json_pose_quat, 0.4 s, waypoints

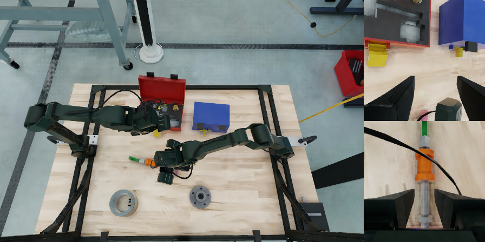R -64 90 63, 11 49 -87, 98 -21 0, 29. L 65 96 176, 31 -52 -80, -6 -85 53, 42. Camera -304 10 1007, 43 -1 -90, 0 -100 1
{"right": {"position": [-0.064, 0.090, 0.063], "rotation": [0.162, -0.750, -0.609, -0.202], "gripper": 0.029}, "left": {"position": [0.065, 0.096, 0.176], "rotation": [0.276, 0.948, 0.016, 0.159], "gripper": 0.042}}

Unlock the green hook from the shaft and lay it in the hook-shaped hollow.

{"right": {"position": [-0.061, 0.100, 0.026], "rotation": [0.161, -0.753, -0.605, -0.203], "gripper": 0.030}, "left": {"gripper": 0.041}}
